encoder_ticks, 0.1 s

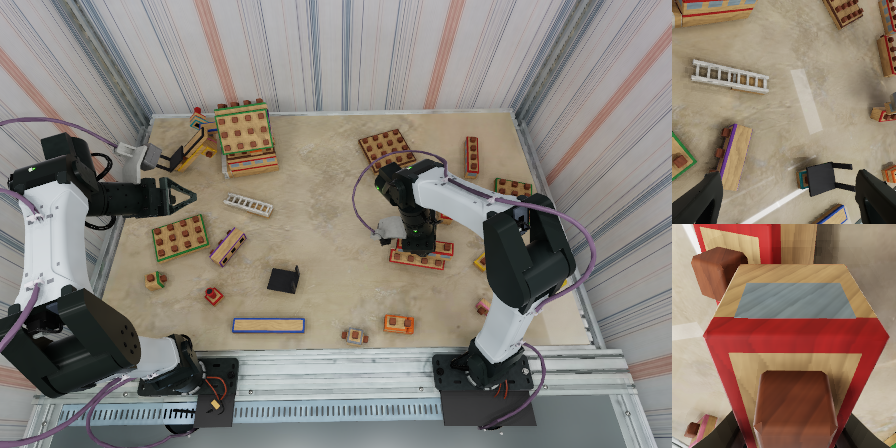R joints 29 104 73 -69 14 -49, 264 -207 62, -6 -29 -95, 98 -19 0, 31. L joints 23 80 76 -71 46 25, 296 298 236, 44 -59 -68, -27 -81 52, 70. Camera -113 -6 845, 49 0 -87, -2 -100 -1
2378,3236,2874,1257,2202,1486,31,2305,2960,2908,1237,2571,2328,70

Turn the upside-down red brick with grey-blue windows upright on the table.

2379,3233,2882,1247,2196,1491,0,2305,2960,2908,1237,2571,2328,70
